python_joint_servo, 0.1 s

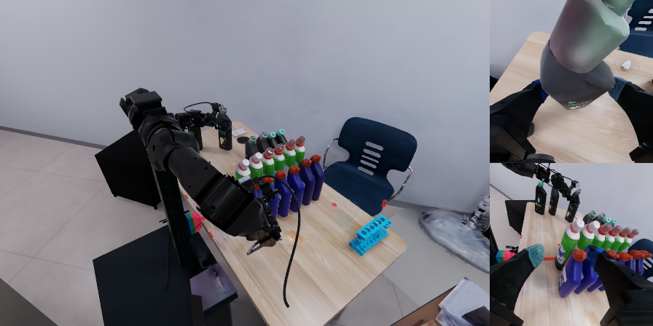R joints -27 96 -29 95 22 11 72, 190 -178 276, 33 94 -11, 90 -28 33, 57. L joints -18 -45 16 70 -50 14 22, 421 370 178, 82 26 -51, 30 -95 0, 76. Camera -120 -639 784, 44 66 -60, 83 -55 0
right.servo_j([-0.465, 1.674, -0.508, 1.664, 0.380, 0.185, 1.252])
right.gripper.move(0.057)
left.servo_j([-0.311, -0.793, 0.273, 1.213, -0.868, 0.253, 0.383])
left.gripper.move(0.076)

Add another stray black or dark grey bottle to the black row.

right.gripper.move(0.058)
left.servo_j([-0.280, -0.829, 0.258, 1.325, -0.881, 0.302, 0.443])
left.gripper.move(0.036)
